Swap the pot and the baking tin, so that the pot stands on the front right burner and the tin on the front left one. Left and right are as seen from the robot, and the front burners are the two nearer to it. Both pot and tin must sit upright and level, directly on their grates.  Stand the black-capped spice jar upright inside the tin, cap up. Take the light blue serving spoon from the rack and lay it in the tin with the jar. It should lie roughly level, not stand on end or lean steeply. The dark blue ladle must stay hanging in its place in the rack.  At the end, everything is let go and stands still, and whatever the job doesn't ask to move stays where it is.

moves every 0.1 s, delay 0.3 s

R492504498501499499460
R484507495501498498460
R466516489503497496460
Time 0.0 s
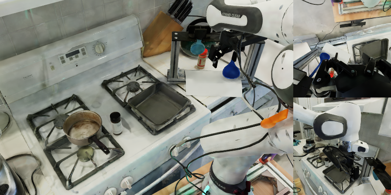C543 R575655463504600503409505459089e582571342

R451524485504496494471
R435531479506494492481
R426535475508493491492
R423536472509492491500
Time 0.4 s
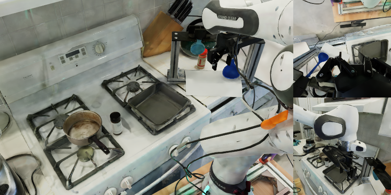C543 R571657462506600503410507457060e581571342

R424537471509492491500
R426536472509493491500
R426536474509493491500
R425538476508493490500
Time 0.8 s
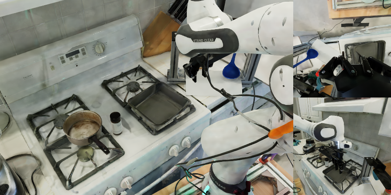C543 R549668456515598509414517451046e579571342

R424539477507492490500
R424540479506492490500
R423539481506492490500
R428534485505494492500
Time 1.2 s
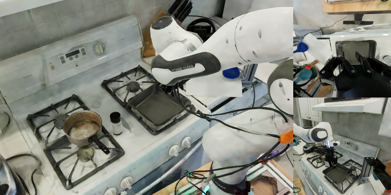C543 R526678447524595518421530447046e575569345

R432531488504495493500
R445525492502496495500
R457520495501497496500
R473511499500499497500
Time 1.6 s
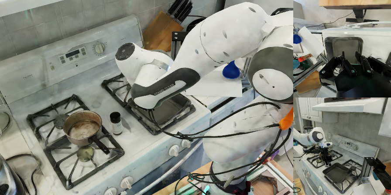C543 R506688440531591527429542443046e565566356

R485504502
R494499503
R498496503
R500495503502501498500
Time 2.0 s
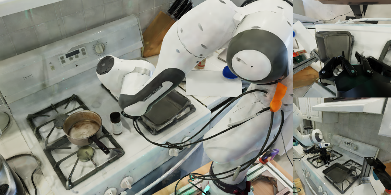C543 R494695437533590529432544441046e556566368

R501495503502501498500
R500496502
R500498500
hold
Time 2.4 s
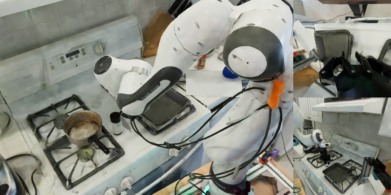C543 R493695438533590529432544441046e555566370

hold
hold
hold
hold
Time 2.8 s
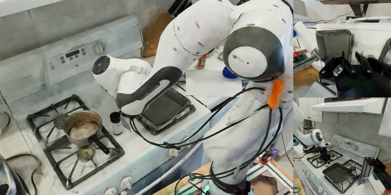C543 R493694438534589530432545442046e555566370

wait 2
R502509503
R504518506500499500500
R509533511
R513546515
R514548515
R513545512498499502500
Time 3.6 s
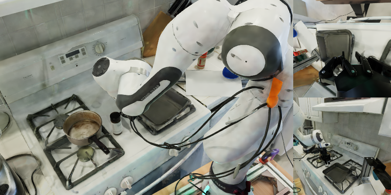C543 R494696439536588531434547442046e554566372

R508531506498499503500
R503518502498499503500
R500508500499500504460
R500502500499500504460
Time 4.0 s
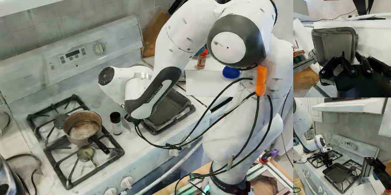C543 R498707443537588531435548442046e550567381

R500501501500499503460
R500501501500499503468
R502501501500499502478
R503500500500500502488
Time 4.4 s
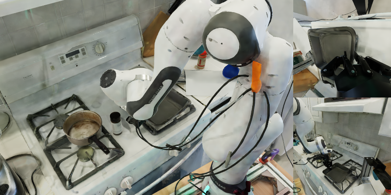C543 R498710443537588530434547441027e549568384

R504500500500500501488
R504500499500499501488
R504500499
R504500499
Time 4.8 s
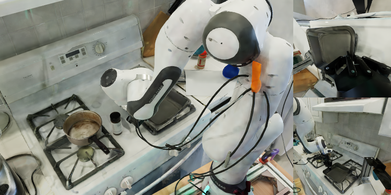C543 R497710444535589530434546441013e549568384

R504501499
R503501499
R503493499
R502484499
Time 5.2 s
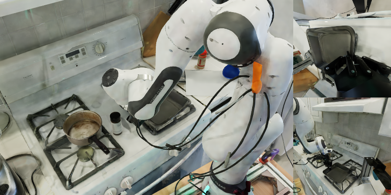C543 R497710444534589530433546441013e549568383

R501469499
R499455499
R498450500
R499451499
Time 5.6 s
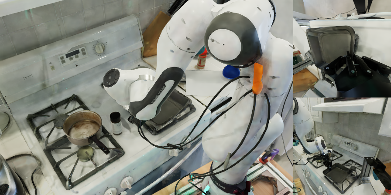C543 R498710443534589530434545440013e550568382

R501463497
R500475494
R500485492
R499489492499501497490
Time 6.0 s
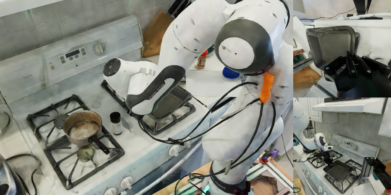C543 R498700445532590531433544440013e554566374

R498490492498501498490
R497489493499501498490
R496489495
R497490498
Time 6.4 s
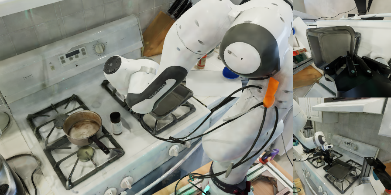C543 R499698445532589531433545440013e555566371

R497493500
R499497502
R500501502
R500503502
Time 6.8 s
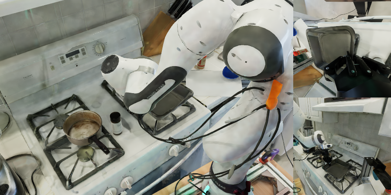C543 R498695443534589531434546440013e556566369

R500503501
R499503500
R499503500
R499503500
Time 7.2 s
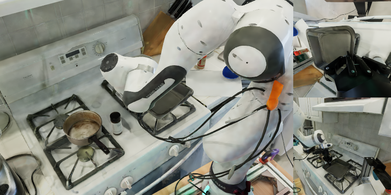C543 R498694443534589531434546441013e556566369

R499503500
R499503500
R499502501
hold
R499500501
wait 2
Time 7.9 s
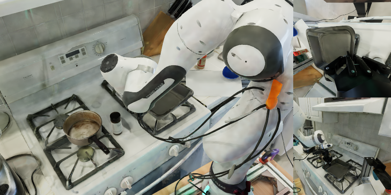C543 R498695443534589530434546440013e556566370

hold
R494500509
R489500518500501500490
R478500537
R469501554500503499490
R460503571500504499490
R452506580499505499490
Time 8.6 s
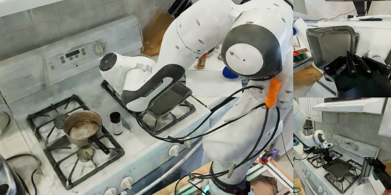C543 R496695445533589530434545440013e555566372

R448509585499505499490
R445511587499505499490
R446514584499505498490
R446516581499504498490
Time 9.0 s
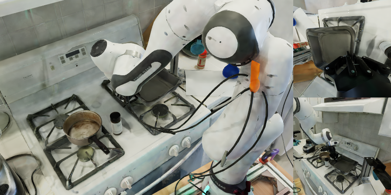C543 R486692463533589530432545442013e548569387

R454526567499503498490
R460535554499502497490
R473543535500501497490
R482548522500500497490
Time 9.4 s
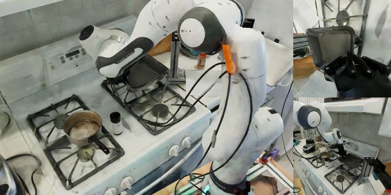C543 R472694487534590528429544445013e539580408

R490540512501500497490
R494531507
R495518505503500499490
R495508504503500499490
